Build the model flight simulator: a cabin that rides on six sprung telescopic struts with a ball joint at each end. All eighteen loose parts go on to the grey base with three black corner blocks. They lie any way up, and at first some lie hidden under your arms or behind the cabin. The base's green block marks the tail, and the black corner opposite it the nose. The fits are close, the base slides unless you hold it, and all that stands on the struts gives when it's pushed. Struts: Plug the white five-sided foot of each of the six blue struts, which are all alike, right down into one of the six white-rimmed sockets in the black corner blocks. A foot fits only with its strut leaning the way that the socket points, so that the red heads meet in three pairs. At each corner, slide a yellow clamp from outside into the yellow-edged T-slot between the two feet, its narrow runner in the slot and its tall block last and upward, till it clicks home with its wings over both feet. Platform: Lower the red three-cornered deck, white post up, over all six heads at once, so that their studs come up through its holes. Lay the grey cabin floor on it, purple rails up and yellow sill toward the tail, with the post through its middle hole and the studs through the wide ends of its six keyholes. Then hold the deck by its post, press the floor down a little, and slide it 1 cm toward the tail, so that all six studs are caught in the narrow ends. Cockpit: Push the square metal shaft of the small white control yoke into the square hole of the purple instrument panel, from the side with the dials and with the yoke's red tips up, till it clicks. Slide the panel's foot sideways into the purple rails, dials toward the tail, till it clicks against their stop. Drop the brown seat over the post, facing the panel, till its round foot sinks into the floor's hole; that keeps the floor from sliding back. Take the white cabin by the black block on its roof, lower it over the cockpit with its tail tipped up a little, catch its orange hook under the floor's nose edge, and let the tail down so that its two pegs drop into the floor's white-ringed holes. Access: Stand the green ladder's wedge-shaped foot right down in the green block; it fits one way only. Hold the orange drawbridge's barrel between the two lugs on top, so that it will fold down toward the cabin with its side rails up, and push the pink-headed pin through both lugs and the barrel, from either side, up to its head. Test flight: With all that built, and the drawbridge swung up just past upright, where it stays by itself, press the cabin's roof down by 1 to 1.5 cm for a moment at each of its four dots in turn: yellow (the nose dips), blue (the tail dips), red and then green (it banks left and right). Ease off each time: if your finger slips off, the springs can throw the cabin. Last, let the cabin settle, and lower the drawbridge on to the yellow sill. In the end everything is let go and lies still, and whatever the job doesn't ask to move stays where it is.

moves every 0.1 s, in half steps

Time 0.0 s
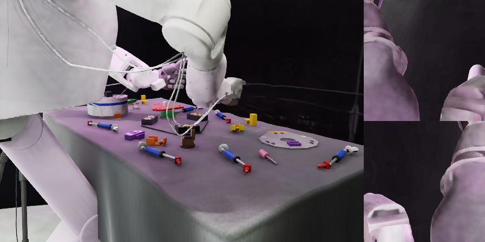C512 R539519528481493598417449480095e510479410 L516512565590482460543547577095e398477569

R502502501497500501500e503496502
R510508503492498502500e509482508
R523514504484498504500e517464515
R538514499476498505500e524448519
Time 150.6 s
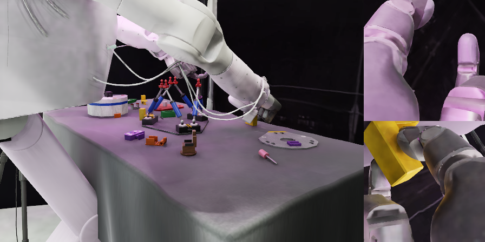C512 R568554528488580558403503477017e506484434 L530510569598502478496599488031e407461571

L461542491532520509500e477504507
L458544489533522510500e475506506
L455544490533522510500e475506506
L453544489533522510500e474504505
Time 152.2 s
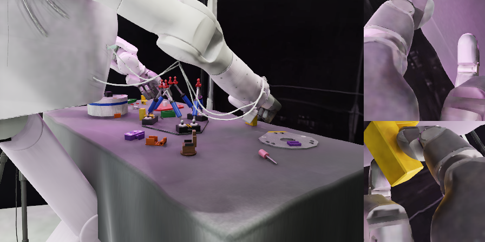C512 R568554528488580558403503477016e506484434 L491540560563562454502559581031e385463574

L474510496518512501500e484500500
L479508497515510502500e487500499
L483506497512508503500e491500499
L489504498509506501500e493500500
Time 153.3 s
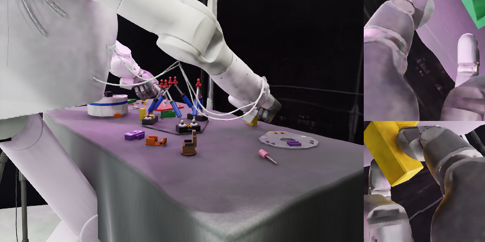C512 R567554528489580559403503477016e506485434 L487542559559568456508549587031e382463574

R474494524517510503490e490522485
R463478536529518506490e481536473
R467458532536526505490e479540464
R485450517533528503490e478536466
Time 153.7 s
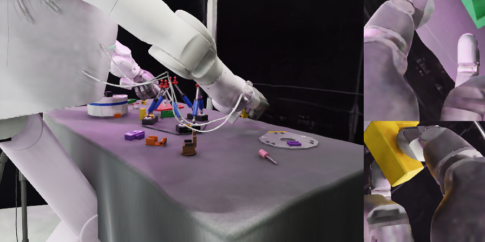C512 R561547535497564576400504493016e503491429 L487542559559568456508549587031e382463574

R498462503521518503490e485524477
R501486498508506502490e494508490
hold
hold
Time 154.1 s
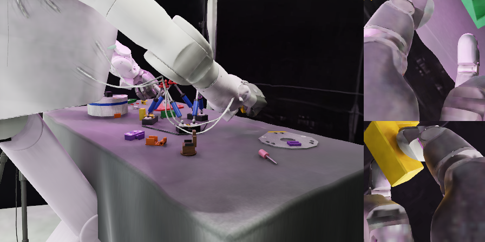C512 R561544535500559580400503498016e501494426 L487542559559568456508549587031e382463574

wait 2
R490502501e498504496
R465506505498492503490e489514487
R437508505496484507490e480526474
R420504497495480504490e470534461
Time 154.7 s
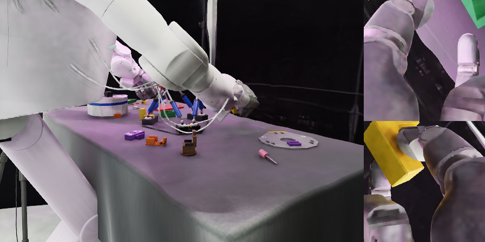C512 R550545536492561579401500489016e498498422 L487542559559568456508549587031e382463574

R420494483493480500490e462538450
R434484466489482496490e457538442
R455476446487488487490e452534439
R477472428483494481490e450528436
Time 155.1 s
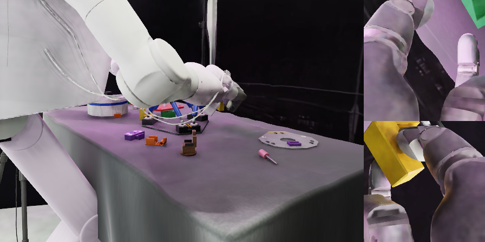C512 R538540527488569571403506477016e488505409 L487542559559568456508549587031e382463574

R500470414478500478490e451522438
R515468407478506475490e455514443
R521470413479508476490e461508452
R518478430481508482490e469504466
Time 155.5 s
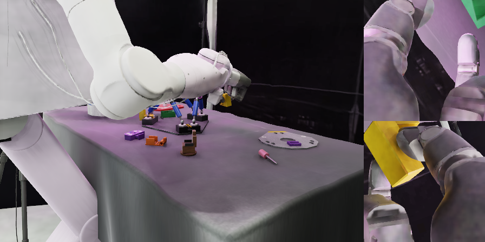C512 R541533508504581559404520479016e479508398 L487542559559568456508549587031e382463574

R512486456488506488490e482502480
R505494484e493500491
hold
hold
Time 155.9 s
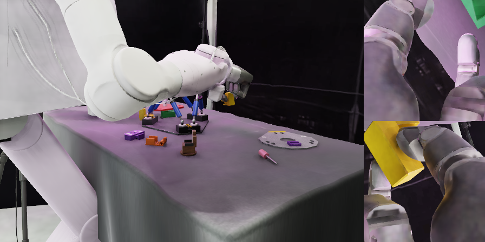C512 R542532504508583556405523480016e476508395 L487542559559568456508549587031e382463574

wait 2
R491506495501500503490e493502496
R469522482502500508490e470508484
R443536466504502514490e443512471
R426544452504504516490e422510459
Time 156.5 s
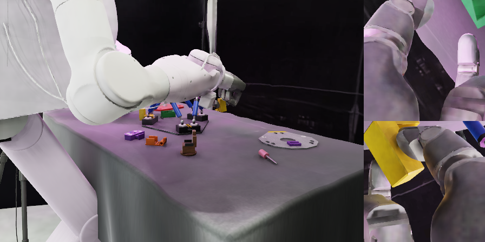C512 R533538499502582557403516482016e468510391 L487542559559568456508549587031e382463574

R420546439503506518490e410502452
R421540433503508518490e408494451
R429530435503508515490e415486455
R446522445500508512490e434482463
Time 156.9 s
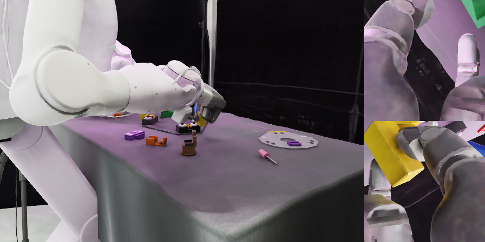C512 R519545486496581559401505486016e451509382 L487542559559568456508549587031e382463574

R469512466499506506490e461488479
R489504487e485496494
hold
hold
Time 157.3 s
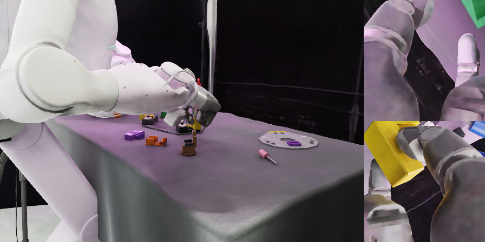C512 R515546482495581559401502489016e446507379 L487542559559568456508549587031e382463574

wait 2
R499510509e500504507
R492526525e502512520
R490528529e501514522
R496512514e500506512
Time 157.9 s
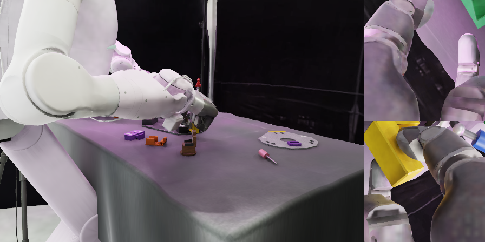C512 R514550486495581559401502489016e447509382 L487542559559568456508549587031e382463574

hold
hold
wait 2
R499500502 L501506498
R498500503501498498490 L502512497
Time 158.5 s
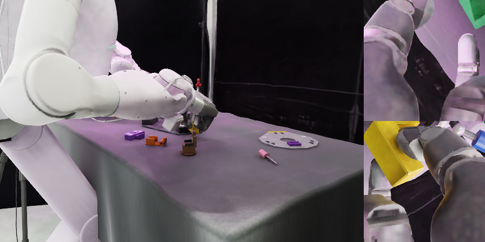C512 R514550486496581559401503489016e447509383 L487543559559568456508549587031e382464574

R498502503 L502512497
R499502502e521494489 L504512498
Re524492486 L502508497e517486503
L502506497e519484504
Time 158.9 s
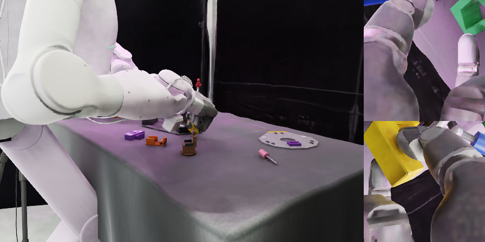C512 R514551487496581559401503488016e449508381 L487545558559568456508549587031e385463574

L504502500
L501508498
L502508497
L502508497
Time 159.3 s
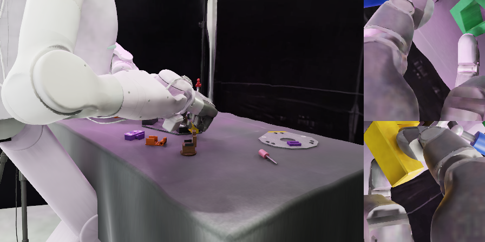C512 R514551487496581559401503488016e449508381 L488546558559568456508549587031e386463574

Re514494492 L501508498e515490502
Re516494493 L501506498e515488502
R501500503
R499500506 L501502498
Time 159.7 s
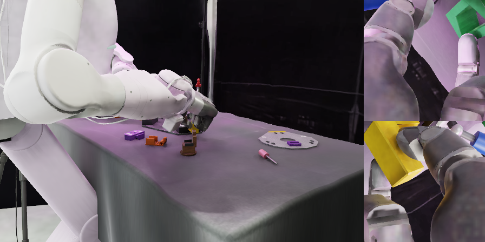C512 R514550487496581559401503488016e451508380 L488548558559568456508549587031e388462574

R498500508 L500504500
R497500505
R498500503 L500502500
R499500506 L501504498
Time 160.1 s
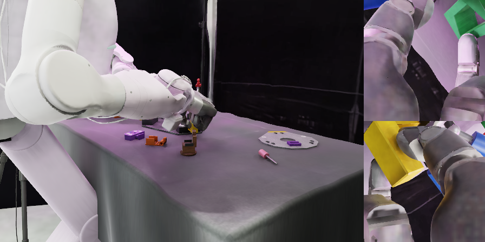C512 R513550488496581559401503488016e451508381 L488548558559568456508549587031e389462574

R498500508 L501504498e512492500
R498500503 Le512488500
hold
hold
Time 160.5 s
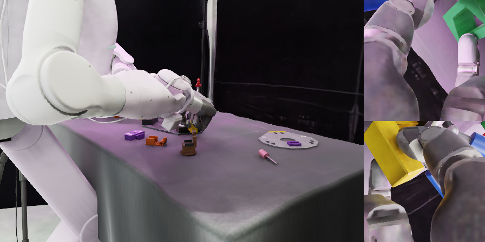C512 R513551489496581559401503488016e451509382 L488549558559568456508549587031e390461574

hold
hold
hold
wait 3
R499500506 L500502500
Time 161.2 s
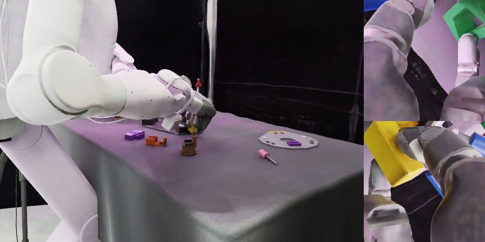C512 R513551489496581559401503488016e451508382 L488549558559568456508549587031e390461574

R496500511
R497500510 L500504500
R498502508
R497502510
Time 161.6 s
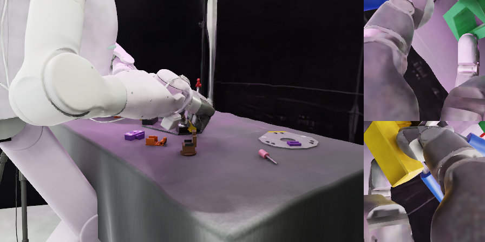C512 R512551491496581559401503488016e452509383 L488549558559568456509549587031e390461574

R498500508 L498504499
R499500506 L498504499
R499500506 L498504499
R498500508 L498504499
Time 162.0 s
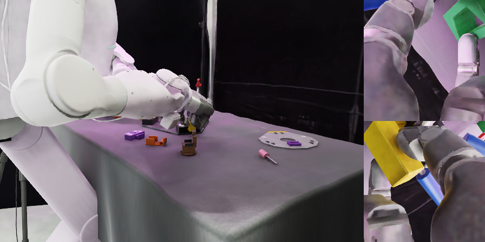C512 R512550493496581559401503488016e452510384 L488549558559568456509548587031e390461574

R498502508 L498504499e509492501
R499502506e511500502 L497504498e509490501
R500500504e510498499 L498502499
R500500504 L497504501
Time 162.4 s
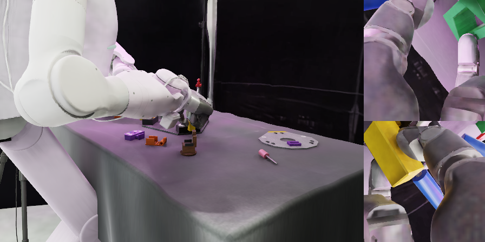C512 R511551494496581559401503488016e453510385 L489549558559568456509548587031e391460574

R499502506 L497504498
R498502508 L497504498
R499500506 L497504501
R498500503 L497504501
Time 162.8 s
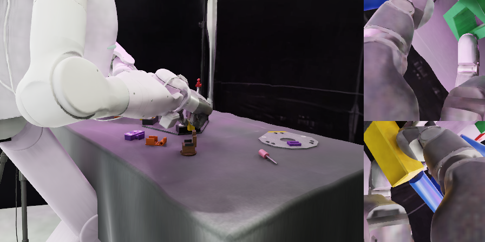C512 R511551495496581559401503488016e453511386 L489549558559568456509548587031e391460574

L497504498
L497504498
L498504499
L498504499
L497504498
L497504498
L496504500
L496504500
L497504498
L498504499
hold
L497502498
L497502498
R500500500500498500514
R500500500500498500509 L498500499
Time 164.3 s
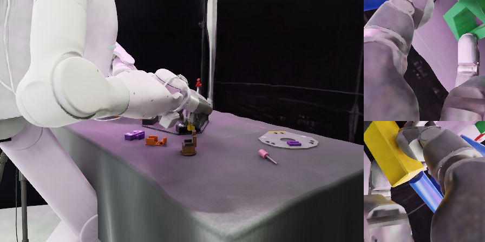C512 R511551496495581559401503488018e453511386 L488549558559568457509548587031e391460574

R500500500500500500518 L498498499
R501500498498500499512 L498496499
R499498497500500500506 L498494499
R500496496 L500492500
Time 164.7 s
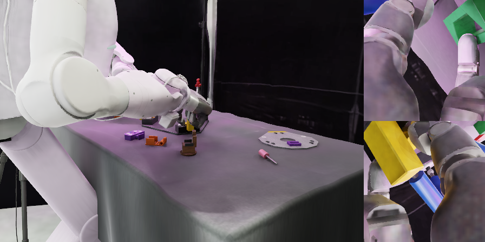C512 R510550496495581559401503488031e453511385 L488548558558568456508549587032e391460575

R502498497 L503494502
L503498502
hold
hold
L502496501
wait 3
R502486497497500498500e502498497
R504452486494498494500e506490485
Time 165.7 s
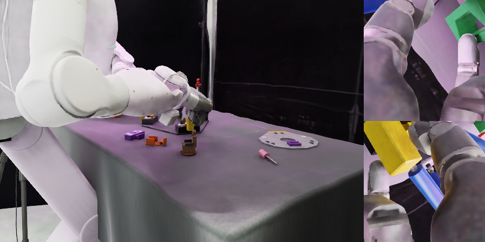C512 R511547494496582558401505487031e453510384 L488548558559568456508549587032e391459575

R501416475492496490500e510482471
R496402467487494487500e512478468
R491410469487494487500e510480471
R491442481492496490500e507486481
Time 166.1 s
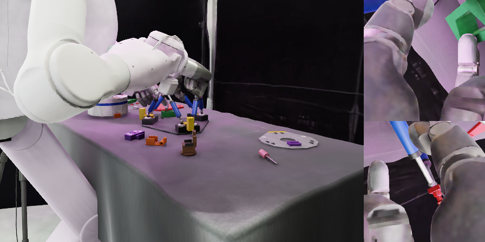C512 R510528488502586551402512483031e455506378 L488548558559568456508549587032e391459575

R495478492e502494492
R499496497
hold
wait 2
L505502524510502499500e504498500
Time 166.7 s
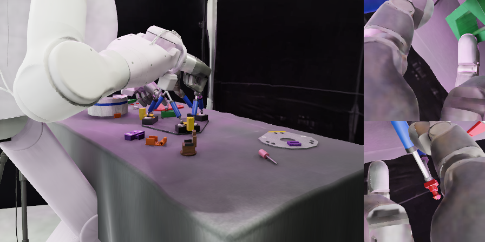C512 R510527488503587550402513483031e456505378 L488548559559569457509547588032e391459575

L515502581530506497500e512494500
L523494639550510494500e517490499
L522482671563514495500e522486499
L518470673564514501500e522486499
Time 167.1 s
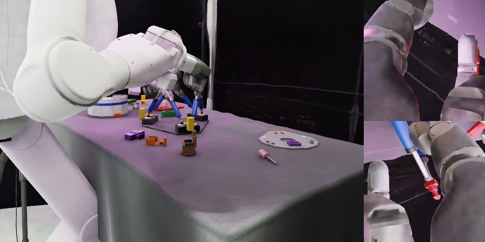C512 R510527488503587550402513483031e456505378 L492546586559578478516515598032e394457574

L512464644556512503500e518488497
L504472588536510502500e512492500
L501490531512504503500e504496500
hold
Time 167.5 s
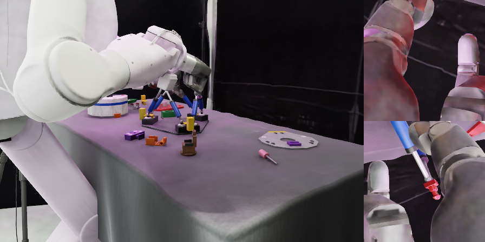C512 R510527488502587550402513483031e456505378 L493541607557582497523488597032e397456574

hold
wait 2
L497502505503504502500e500500500
L488506521517512507500e503498499
L476512541530524516500e504496500
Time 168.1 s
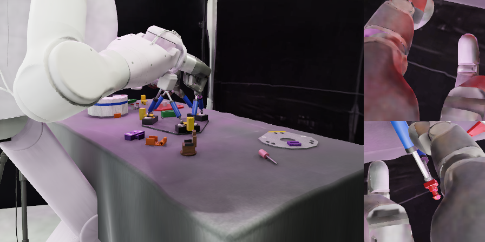C512 R510527488502587550402513483031e456505378 L491542610552585501531480593032e397455574

L465516556540536526500e507494500
L449518567549542536500e507490500
L434518577551546544500e507490500
L420516585548546552500e508490498
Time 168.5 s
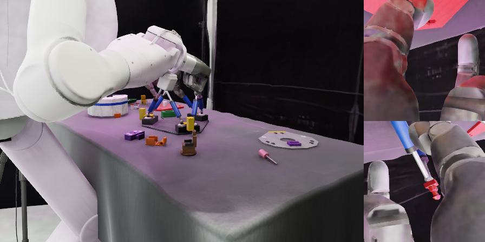C512 R510527488502587550402513483031e456505378 L478546626528594521567466565032e399453574

L412510590545542554500e508490498
L410500589540538554500e508490498
L417492578535530551500e505490499
L433486563526520539500e503492499
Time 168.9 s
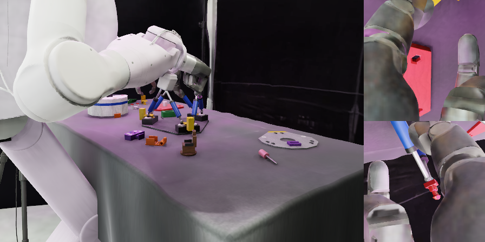C512 R510527488502587550402513483031e456505378 L459546644499590544592483536032e400452574

L462488538515510523500e503494499
L487496513505504508500e503498499
hold
hold
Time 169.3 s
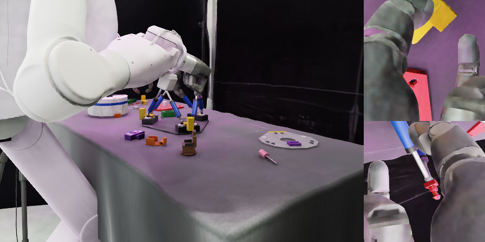C512 R510527488502587550402513483031e456505378 L456545648495588548594487532032e401451574

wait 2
L500506500500500500506
L502512501500500500506
L503512499
L503512499
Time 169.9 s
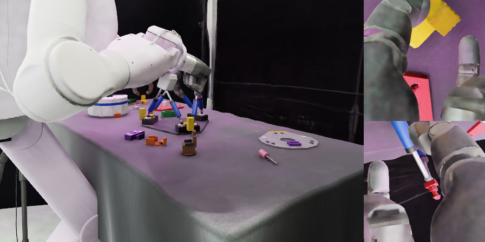C512 R510527488502587550402513483031e456505378 L456547648495588548594488532036e401453573

L502510501
L500510500
L502506501
L502506501500500500495
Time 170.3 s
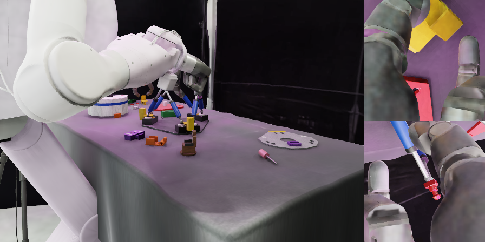C512 R510527488502587550402513483031e456505378 L456549648495588548594488532036e402456573

L501506498500500500495
L501508498
L502508501
L501508498
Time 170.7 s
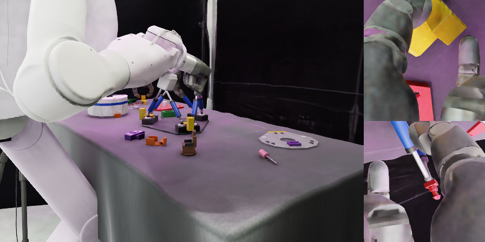C512 R510527488502587550402513483031e456505378 L456550648495588548594488532034e403457572

L501506498
L502506501
L502508501
L501506498
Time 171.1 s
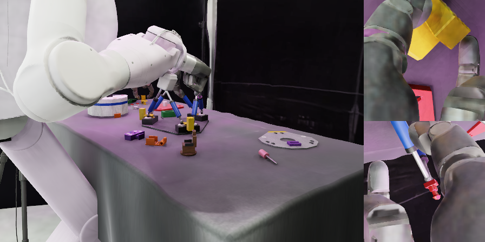C512 R510527488502587550402513483031e456505378 L456552648495588548594488532034e403459572

L500504500500502500491
L501504503500502500491
L500502500500500500488
L500502500500500500491
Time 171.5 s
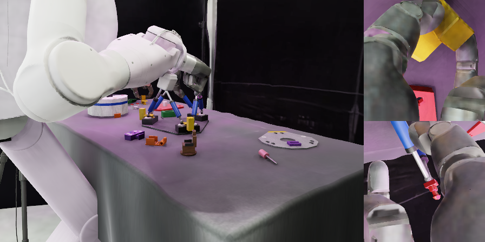C512 R510527488502587550402513483031e456505378 L457552648495588548594488532018e404460572

L501500503500500500483
L500500500500500500486
L500500500500500500486
L500500500500500500486
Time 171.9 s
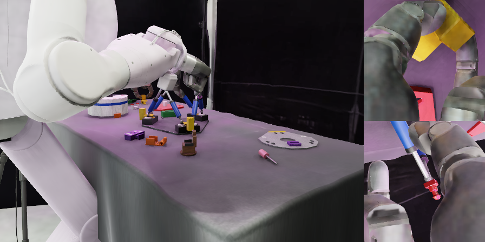C512 R510527488502587550402513483031e456505377 L457552648495588548594488532016e404460572

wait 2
R482508510505494503500e499498497
R439524529514480511500e499490486
R396540538522468518500e503480476
R377542532526466522500e503476472
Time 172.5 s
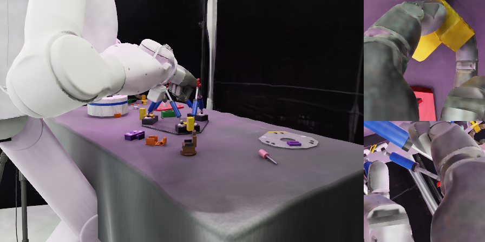C512 R493532494484578560406507467031e456503374 L457552648495588548594488532016e404460572

R386534516525470521500e504478474
R427522506516482512500e503484483
R474508501505494503500e501494494
R496502500
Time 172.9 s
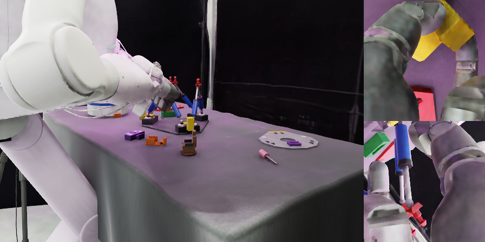C512 R480536496471571565410503457031e457500371 L457552648495588548594488532016e404460572

hold
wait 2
R498520511495500501500e512508512
R494568534485496503500e539526540
R493596547478494498500e559532561
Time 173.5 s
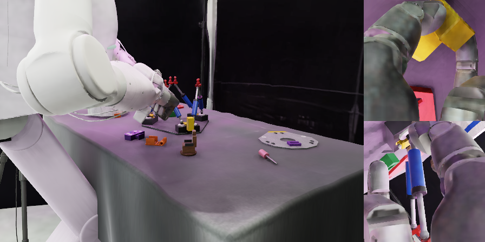C512 R479547500470576558411499455031e461503376 L457552648495588548594488532016e404460572

R499574537481494496500e549522550
R503528515495498497500e520508521
R501504503
hold
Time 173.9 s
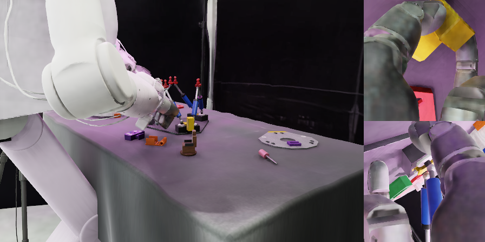C512 R479553503470579554411498454031e466505381 L457552648495588548594488532016e405460571

hold
hold
L578464481502516497490e525492494
L732378430507552492490e578474474
L680400443506540494490e562478478
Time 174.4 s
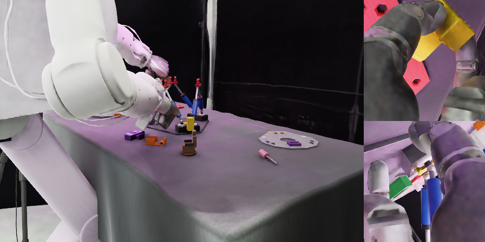C512 R479553503470579554411498454031e466505381 L483538640508586550598484511016e413457568

L676382423510540494490e565472469
L677370409513546498490e570470465
L596426448506524497490e538484478
L512492491
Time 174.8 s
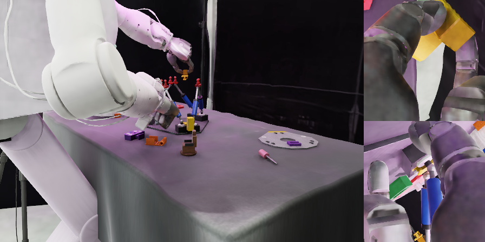C512 R479553503470579554411498454031e466505381 L509520628521583552598483488016e422453564

hold
hold
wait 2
L520520466499510502490e509508493
L565568374497536505490e531526474
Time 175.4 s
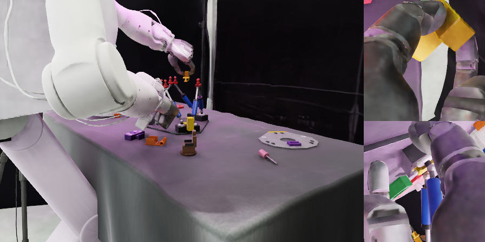C512 R479553503470579554411498454031e466505381 L513524621524583550597484481016e424455562

L602616265493564508490e551542453
L599626203490576506490e556552440
L568604212487570502490e546548441
L533560306488546500490e530532457
